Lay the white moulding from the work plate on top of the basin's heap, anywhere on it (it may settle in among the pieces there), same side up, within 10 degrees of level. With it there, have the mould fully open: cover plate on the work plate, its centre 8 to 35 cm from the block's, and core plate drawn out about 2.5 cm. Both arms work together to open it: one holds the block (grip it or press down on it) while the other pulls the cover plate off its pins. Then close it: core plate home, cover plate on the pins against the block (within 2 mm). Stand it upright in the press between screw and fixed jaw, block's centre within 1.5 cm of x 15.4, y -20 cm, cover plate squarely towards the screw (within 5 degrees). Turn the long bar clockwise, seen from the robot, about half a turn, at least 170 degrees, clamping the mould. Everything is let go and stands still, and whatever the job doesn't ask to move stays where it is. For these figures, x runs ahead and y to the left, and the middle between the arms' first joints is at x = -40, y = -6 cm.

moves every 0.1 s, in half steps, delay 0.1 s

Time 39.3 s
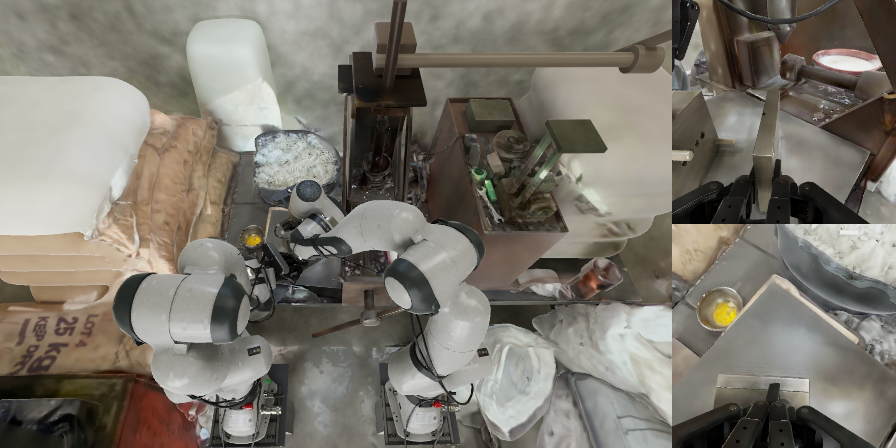C557 R463765420481594529584500554000e545650323 L471779391572549549556501417016e431643302

R521586458483500492500
R521586458483500492500
R521586458483500492500
R521586458483500492500
R521586458483500492500
R521586458483500492500
R521586458483500492500
R521586458483500492500
R521586458483500492500
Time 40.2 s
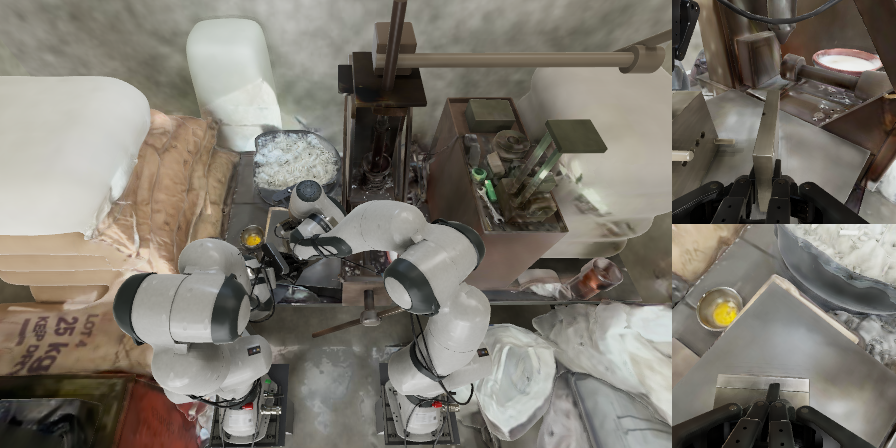C557 R463765420481594529584500554000e545650323 L471779391572549549556502417016e431643302

R521586458483500492500
R521586458483500492500
R521586458483500492500 L499500498498502499518
R521586458483500492500 L501500498496506499518
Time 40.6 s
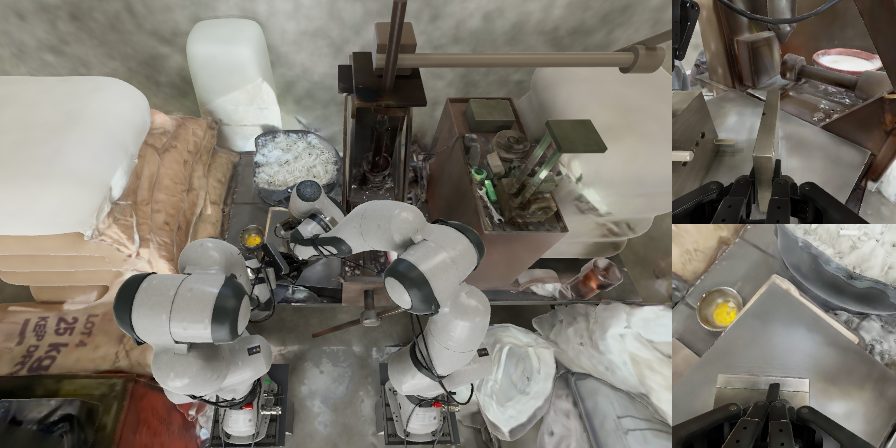C557 R463765420481594529584500554000e545650323 L471779391572549549556502417016e431643302

R521586458483500492500 L501500498496506499518
R521586458483500492500 L504500499496504499508
R521586458483500492500 L483484484495502497500
R521586458483500492500 L461470467495502497500
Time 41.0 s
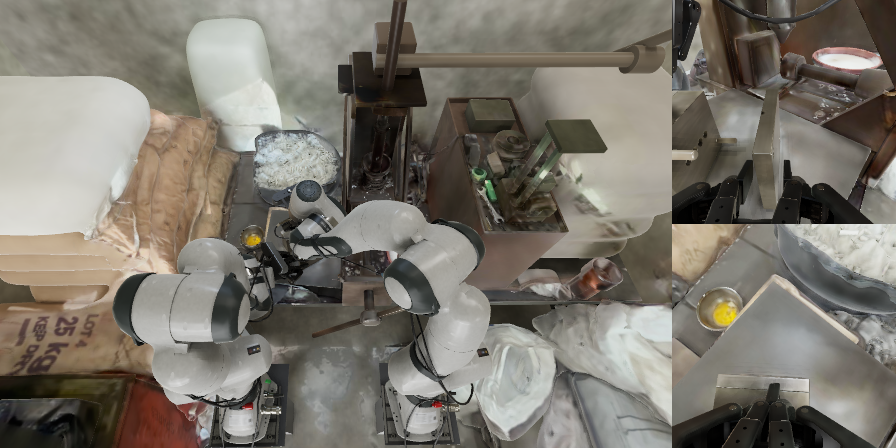C557 R463765420481594529584500554000e545650323 L470779391572550548554502416034e431643301

R521586458483500492500 L446458464488496493536
R521586458483500492500 L439446461482490487537
R521586458483500492500 L448448471468480476533
R521586458483498492500 L456452486457472467522
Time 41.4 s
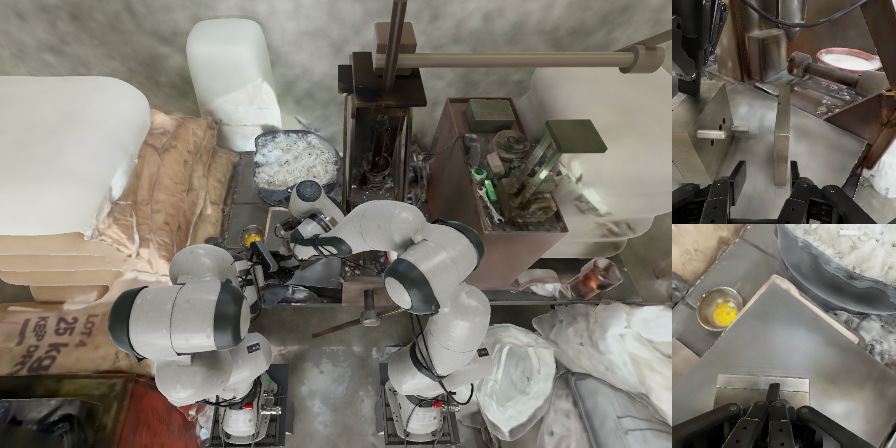C557 R463765420481594529584500554000e545650323 L460775390572552547558493419057e432643296

R514552475490500495500 L465460495447466461513
R504518491495500497500 L468468505442462457500
R503488495498500499500 L470470513437460456500
R501458498 L471470521437460454500
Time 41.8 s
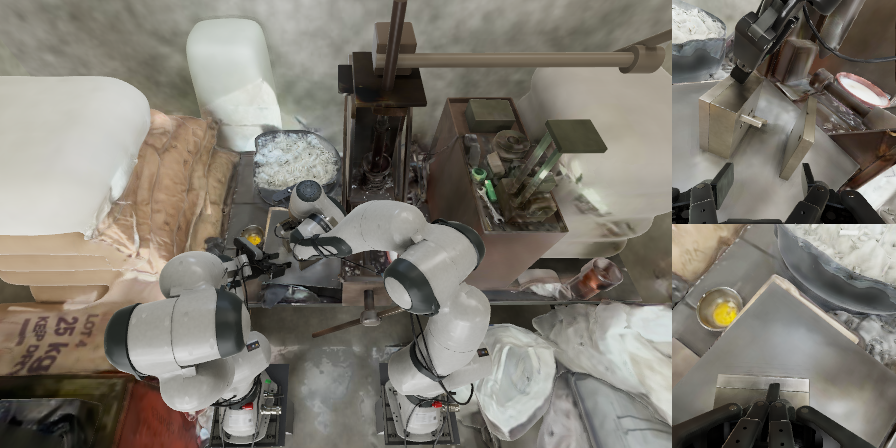C557 R463765420481594529584500554000e545650323 L452772391571551548569461439070e432642292

R499454482500500500530 L475472530437460454500
R498456463499500498530 L478476538437460454500
R500474435499498498526 L487484549434460452500
R501492416499500496517 L492492560434460452500
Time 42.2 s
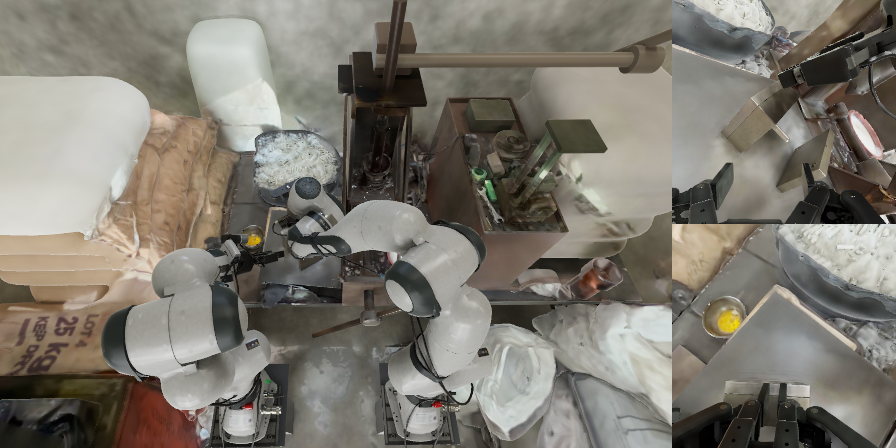C557 R460760420479593531584501554023e545649321 L447768397571551549568432472070e430642294

R506506407499500496507 L501500575434460452500
R510512405 L504506584432462453500
R509510410502502499500 L509514581440466459500
R510510414504504501500 L513518575446472466500
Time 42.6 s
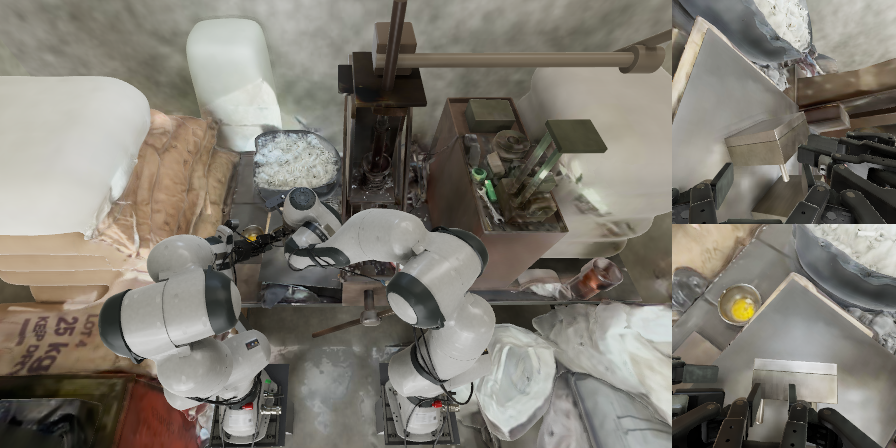C557 R458762410480593529584501555030e545648316 L446766406572550549554416505070e427643301

R515504435 L522522556462482478500
R519500457 L529520542475492486500
R520494475 L528516523486496494500
R521494486 L522510512493498496500
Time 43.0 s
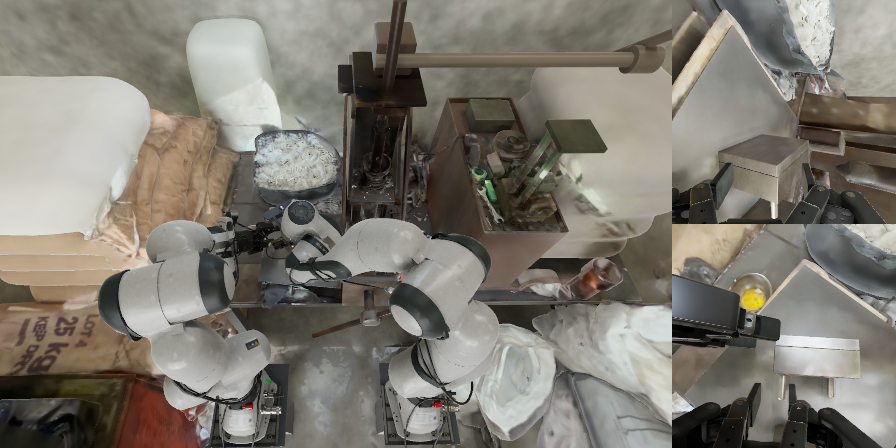C557 R458763402479593530584501554030e545646312 L448769414573550547543413525070e423644310

R518494489 L516504506
R518496489 L514502504
R518496489 L511500503
R518496489 L511500503
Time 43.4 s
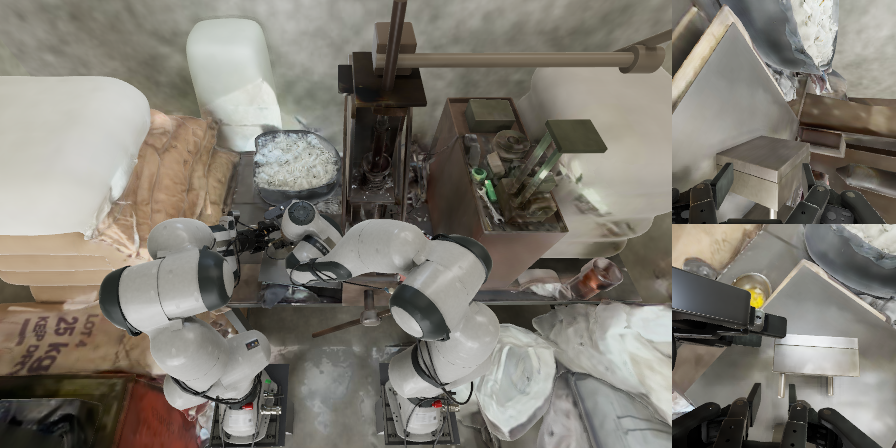C557 R458763402479593530584501554030e545646311 L448769415573549547542413526070e422645311

R518496489 L511500503
R518496489 L511500503
R516496489 L511502503
R512496492 L511502503
R507496496 L507502502
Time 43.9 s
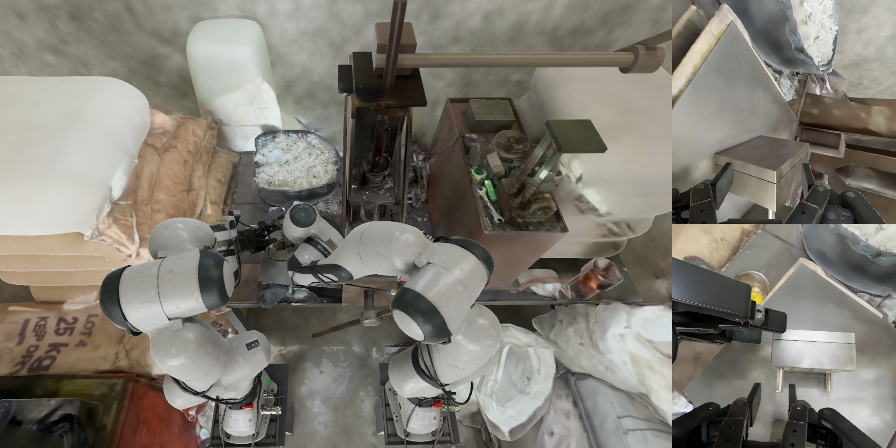C557 R460763401480593531585500553030e546646310 L449769415573550547542413526070e422645311

R504498499 L504502501
hold
hold
hold
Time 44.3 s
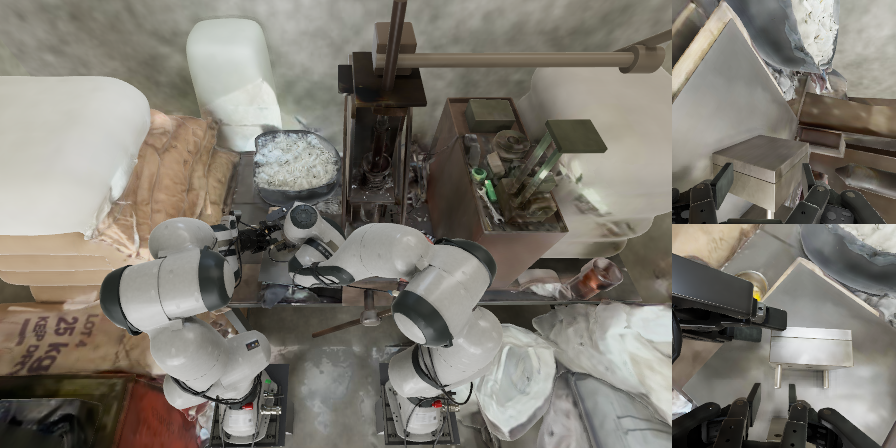C557 R460762401480593532585500553030e546645309 L449769415573550547542413526070e423645311

hold
hold
hold
hold
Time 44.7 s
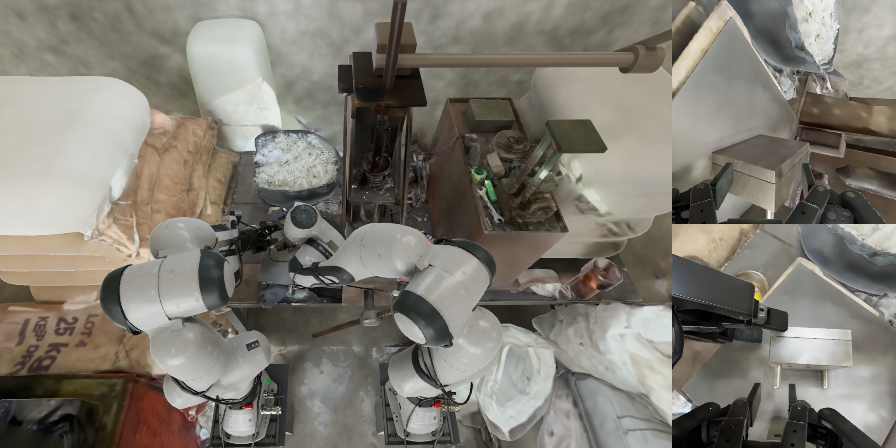C557 R460762401480593532585500553030e546645309 L450770415573550546542413527070e423645312

hold
R498516507 L501506502
R495528512 L502514501
R495530512 L504514501
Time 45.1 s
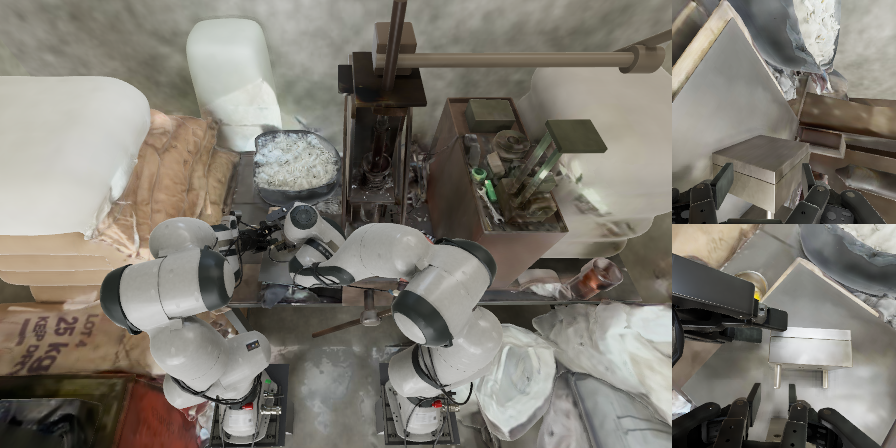C557 R460763401481593532585499553030e546645309 L450770415573550547542413527070e422645312

R491536513 L504516501
R492536515 L502516501
R490532515 L501516502
R490526515 L500512500
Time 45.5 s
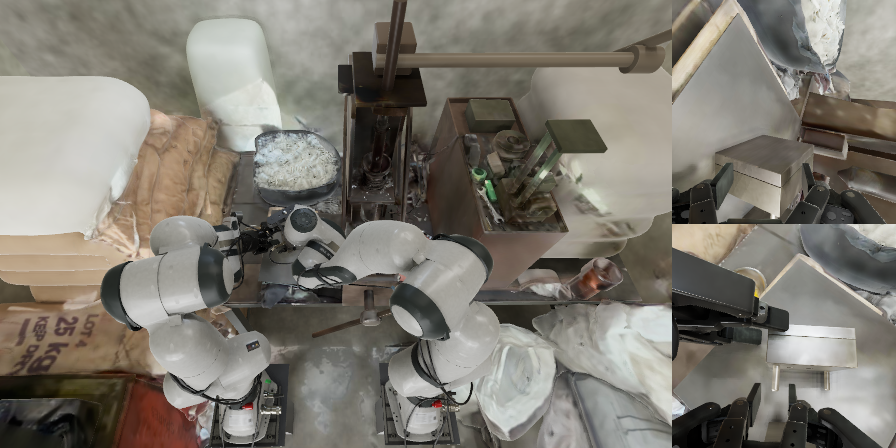C557 R460767401481593532585499553030e545646312 L450772415573550546541413529070e422645314

R490522517 L500512500
R489520518 L500512500
R487522520 L500512500
R485522521 L500514500
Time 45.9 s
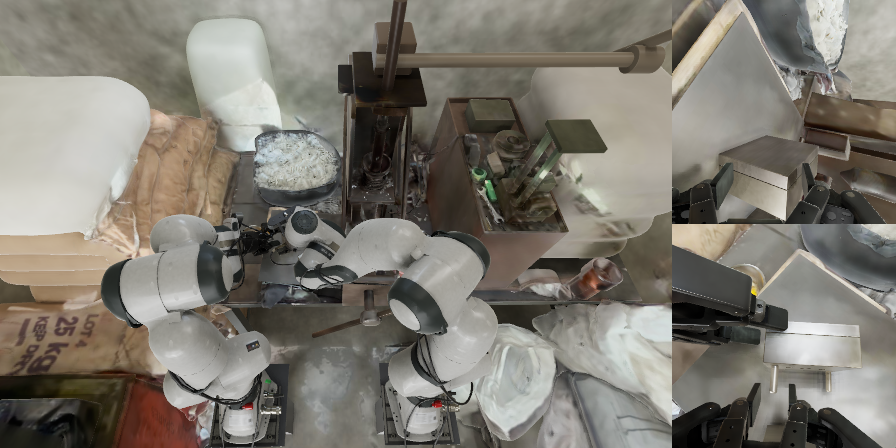C557 R460769402481593532585499553030e545647315 L450774415573550546541413529070e421646315

R485518519 L500510500
R484514517 L500506500
R485510515
R487506512
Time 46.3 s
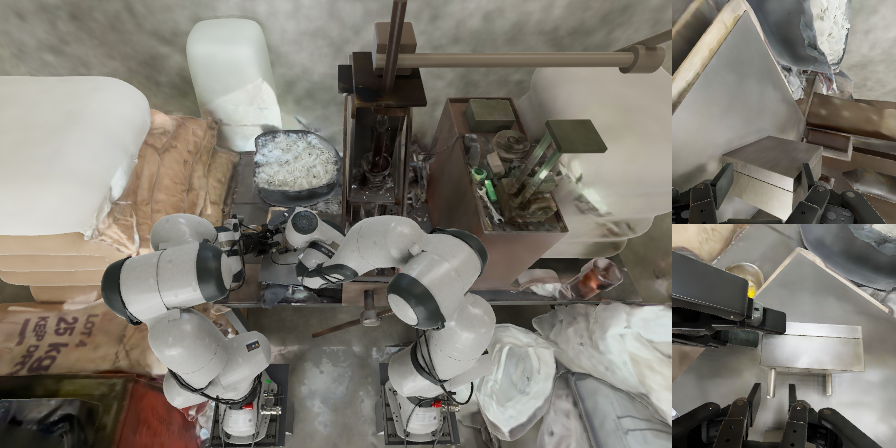C557 R460771403481593532585499553030e545648317 L450775415573550546541413529070e420646316

R487506512
R487506512
R489506512
R489506512
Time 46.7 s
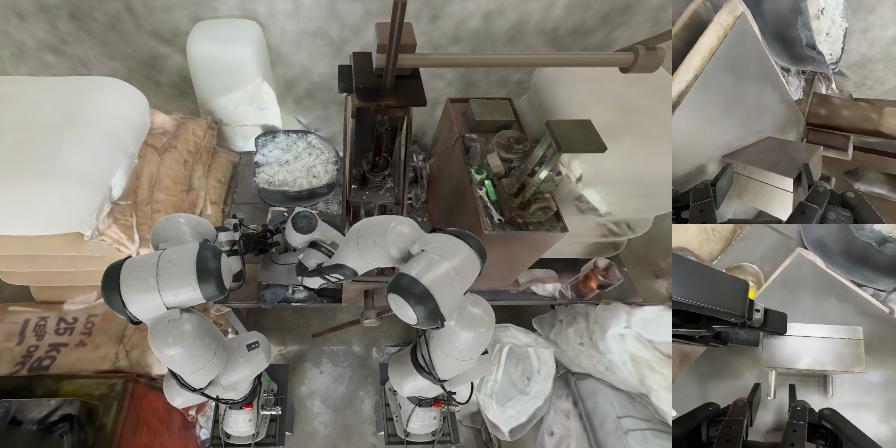C557 R460771403480593532585499553030e545648317 L450775415573550547542413527070e420646316

R489506512
R489506512
R489506512
R491506511
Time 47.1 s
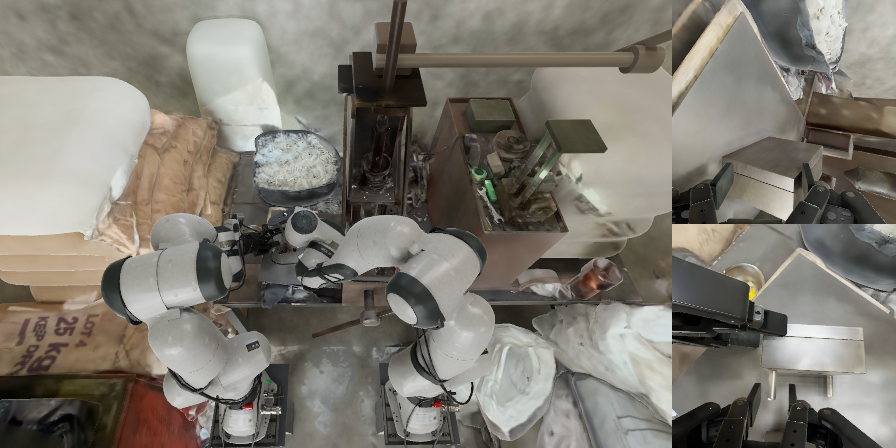C557 R460771403480593532585499553030e544648317 L450775415573550547542413527070e420646317

R492506509
R495504506
hold
hold
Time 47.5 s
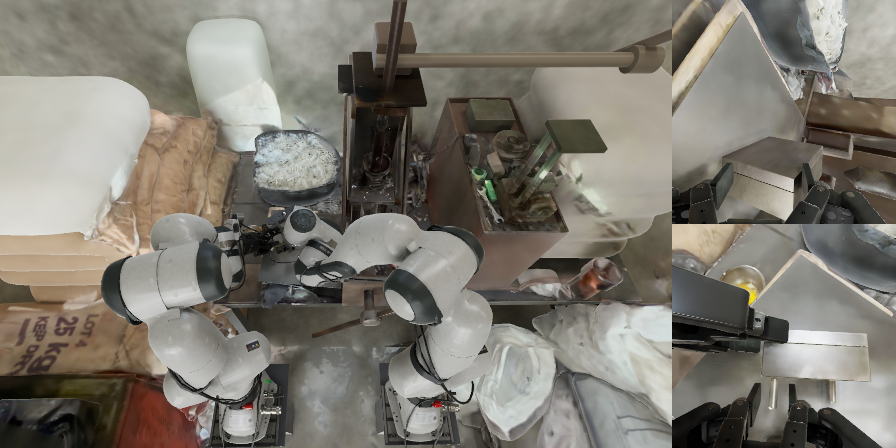C557 R458772404480593532585500553030e544649319 L450775415573550547542413527070e420646317

hold
hold
R502500499500498500470
R504500499500498500470
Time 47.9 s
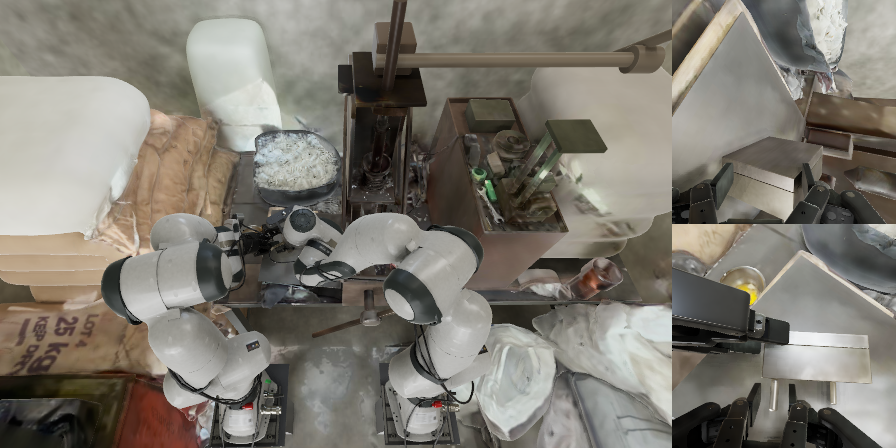C557 R458772404480593532585500553027e544649319 L450775415573550547542413527070e420646317

R504500499500498500473
R504500499500498500484
R504500499500498500491
R504500499500498500491
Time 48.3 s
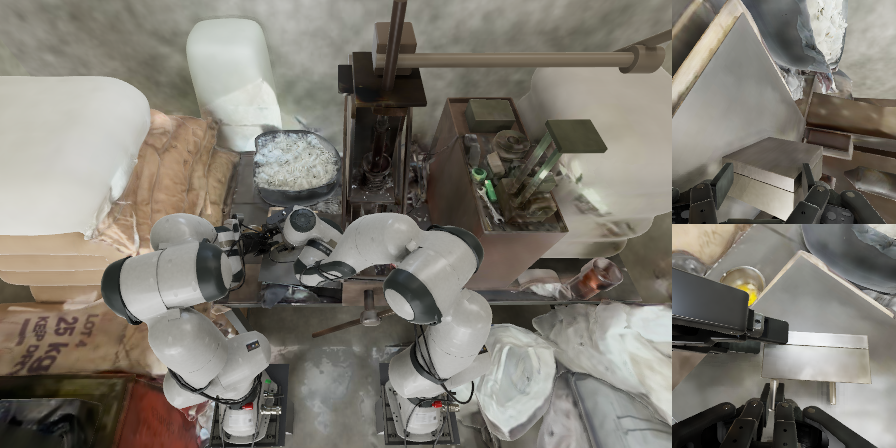C557 R458772404480593532585500553009e544649319 L450775415573550547542413527070e420646317

R502500499500498500491
hold
hold
hold
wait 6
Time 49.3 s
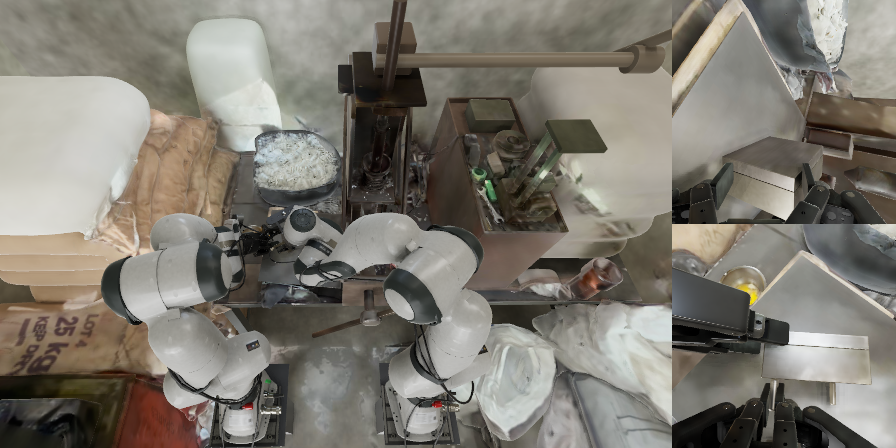C557 R458772404480593532584500554009e544649319 L450775415573550547542413527070e420646317

hold
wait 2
R507512490498502499491 L499508496
R513524482494502495491 L498516492
R518536474492502494491 L496532485497500503500
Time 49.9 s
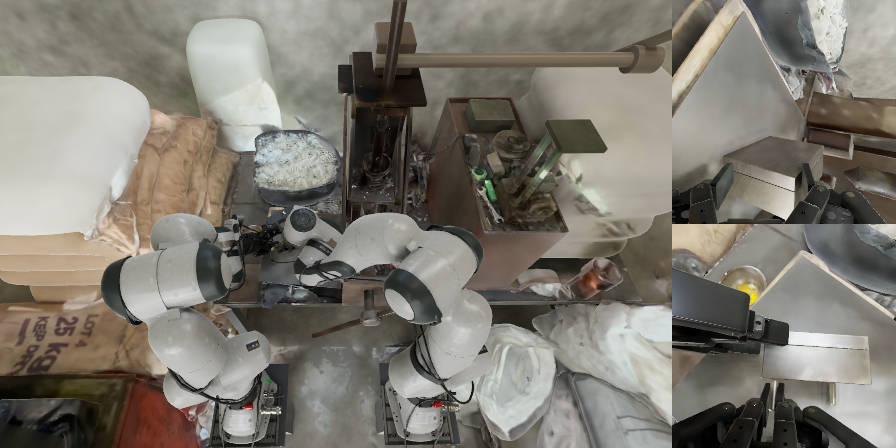C557 R458772404480593532584500554009e544649319 L450775415573550547542413527070e420646317

R522544469490502493491 L494544479493502506500
R525550466490502493491 L493550475492502507500
R527554463489502491491 L492558471490502507500
R528558461487502491491 L491566469490502509500
R530560458487502489491 L490570465488502510500
R531564456487502489491 L489576463486502510500
R532566453487502489491 L489582462485504513500
R534570451484502488491 L488588460485504513500
R536572450484502488491 L487592456483504513500
R536572450484502488491 L487592456483504513500
R536572450484502488491 L487592456483504513500
R536572450484502488491 L487592456483504513500
R536572450484502488491 L487592456483504513500
R536572450484502488491 L487592456483504513500
R536572450484502488491 L487592456483504513500
R536572450484502488491 L487592456483504513500
R536572450484502488491 L487592456483504513500
R536572450484502488491 L484590461485500515500
R536572450484502488491 L482584466487498514500
R536572450484502488491 L477576471487496514500
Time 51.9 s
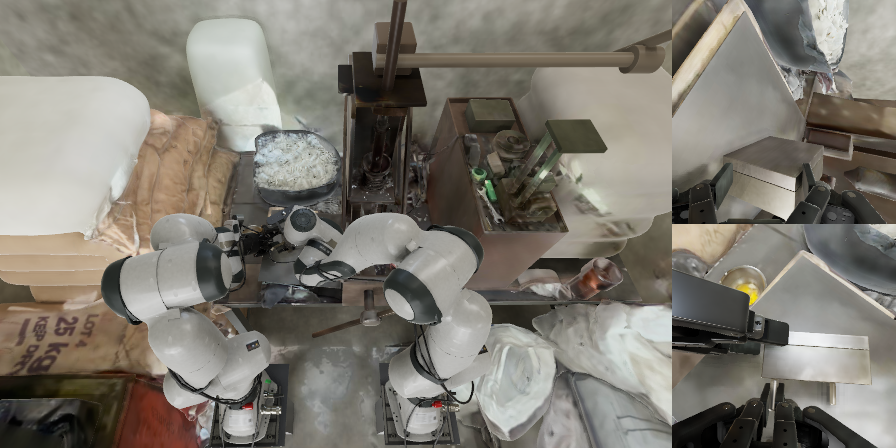C557 R458772404480593532584500554009e544649319 L450775415573549547541413527071e420646317

R536572450484502488491 L472568477488496516500
R536572450484502488491 L469562486488496516500
R536572450484502488491 L463556494488496516500
R536572450484502488491 L457552502488496516500
R536572450484502488491 L451548512488496516500
R536572450484502488491 L449546517488496516500
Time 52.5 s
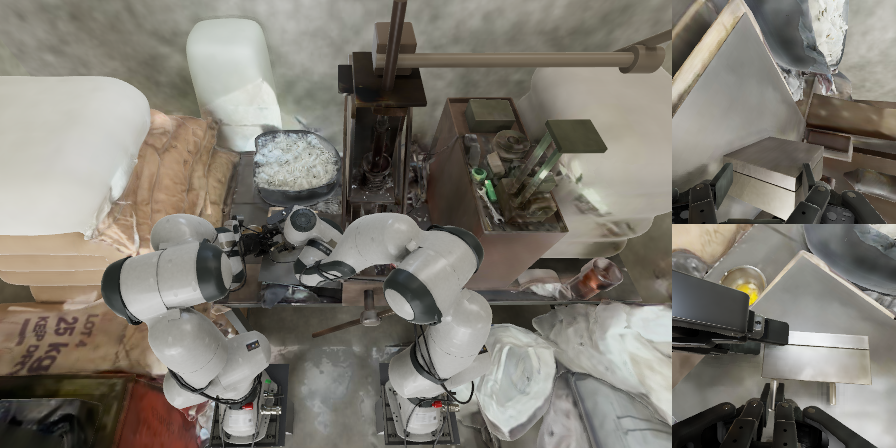C557 R458772404480593532584500554009e544649319 L450775415573550547541413528071e420646317

R536572450484502488491 L445544520489496513500
R536572450484502488491 L446542522489496512500
R536572450484502488491 L445542524491494511500
R536572450484502488491 L443542527491494511500
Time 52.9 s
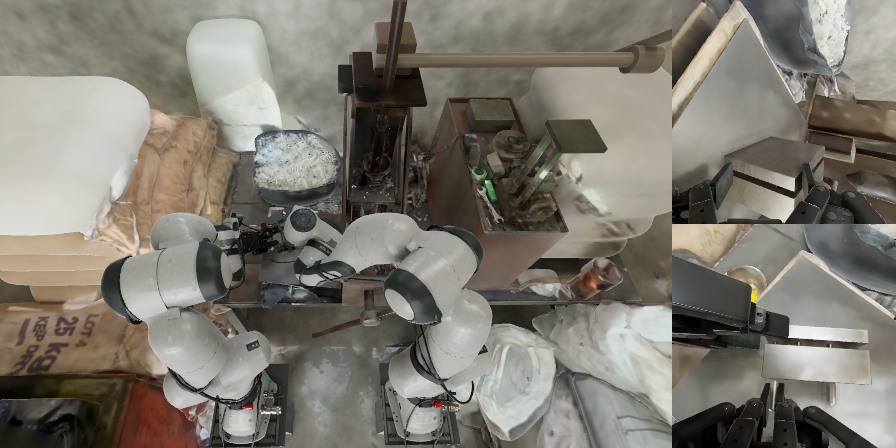C557 R458772404480593532584500554009e544649319 L449775417572551546543414528071e420646317

R536572450484502488491 L444540529491494511500
R536572450484502488491 L445540526490494509500
R536572450484502488491 L448540521490494509500
R536572450484502488491 L451542516490494509500
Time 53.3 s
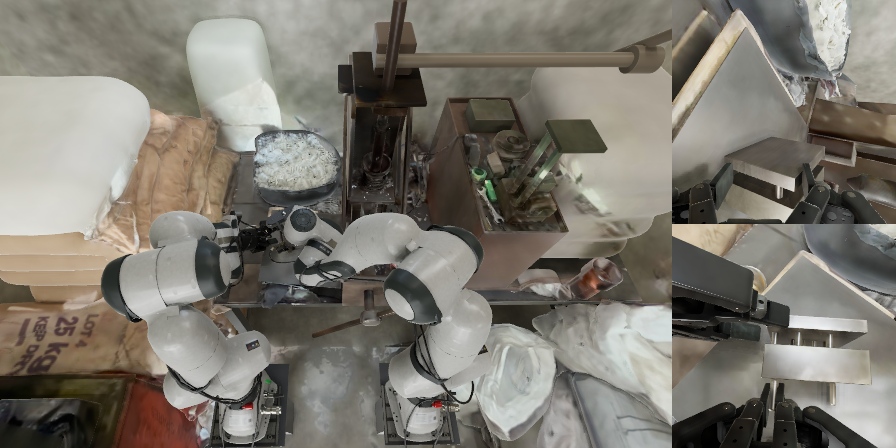C557 R458772404479593532584500554009e544649319 L448775419572552546543414528070e419647318

R536572450484502488491 L452542514492494509500
R536572450484502488491 L453542511492494509500
R536572450484502488491 L500500500500500500500
R536572450484502488491
R536572450484502488491 L499498498
R536572450484502488491
R536572450484502488491
R536572450484502488491
R536572450484502488491
R536572450484502488491
R536572450484502488491
R536572450484502488491
R536572450484502488491
R536572450484502488491
R536572450484502488491 L498508494
R536572450484502488491 L497516490501502498500
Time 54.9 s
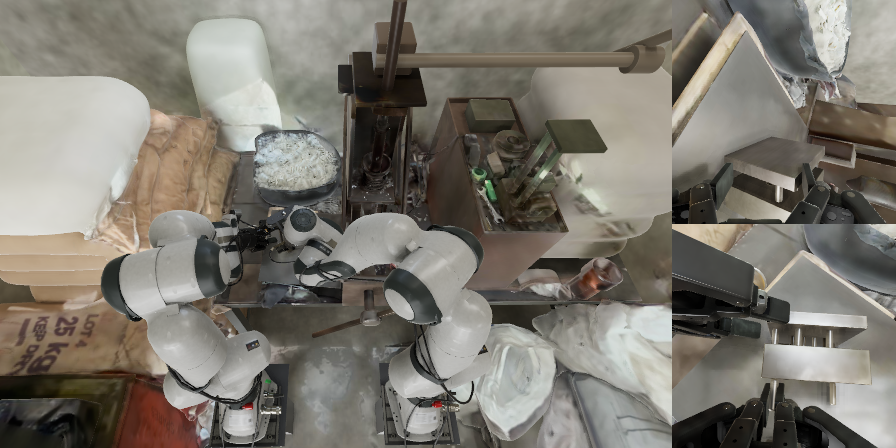C557 R458772404479593532584500554009e544649319 L447775419572552546543414528070e419647319

R536572450484502488491 L495532483498502499500
R536572450484502488491 L496544478496502501500
R536572450484502488491 L495550476495504504500
R536572450484502488491 L495560474493504506500
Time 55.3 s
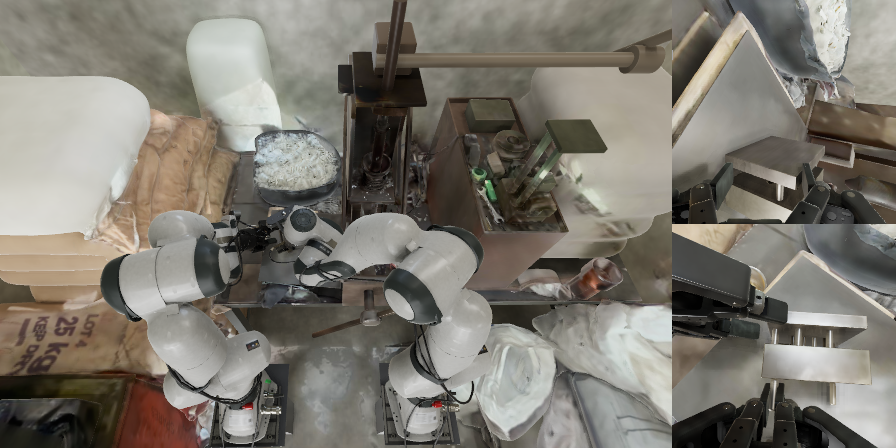C557 R458772404479593532584500554009e544649319 L447775419572551547542414529070e419647319

R536572450484502488491 L494566471492504507500
R536572450484502488491 L493570469492504507500
R536572450484502488491 L492576465490504509500
R536572450484502488491 L491582463488504510500
R536572450484502488491 L491588461486504510500
R536572450484502488491 L490592459486504510500
R536572450484502488491 L490592459486504510500
R536572450484502488491 L490592459486504510500
R536572450484502488491 L490592459486504510500
R536572450484502488491 L490592459486504510500
R536572450484502488491 L490592459486504510500
R536572450484502488491 L490592459486504510500
R536572450484502488491 L490592459486504510500
R536572450484502488491 L490592459486504510500
R536572450484502488491 L487590462489502512500
R536572450484502488491 L484584467491500511500
R536572450484502488491 L482578472491498513500
R536572450484502488491 L477572478491498513500
R536572450484502488491 L473566485491498513500
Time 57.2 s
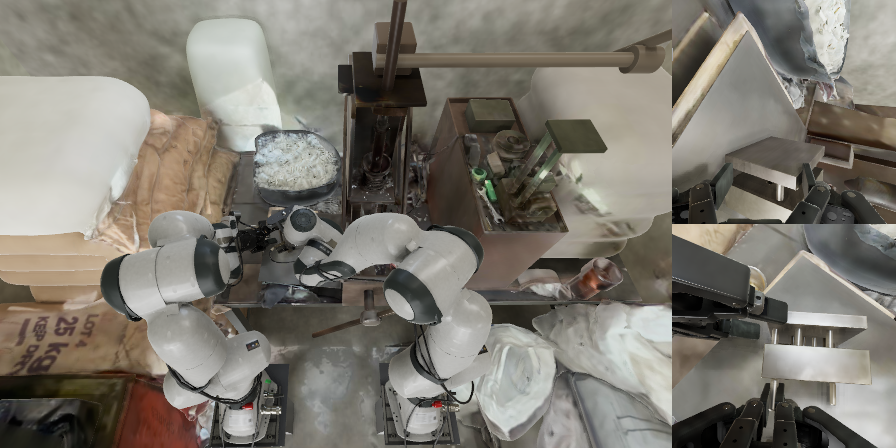C557 R458772404479593531584500554009e544649319 L447775419572550548541414528071e419647319

R536572450484502488491 L470562490491498513500
R536572450484502488491 L467558493491498513500
R536572450484502488491 L464556498491498513500
R536572450484502488491 L459552503491498513500
R536572450484502488491 L457550508491498513500
R536572450484502488491 L455550511491498513500
R536572450484502488491 L457550510491498513500
R536572450484502488491 L457550510491496511500
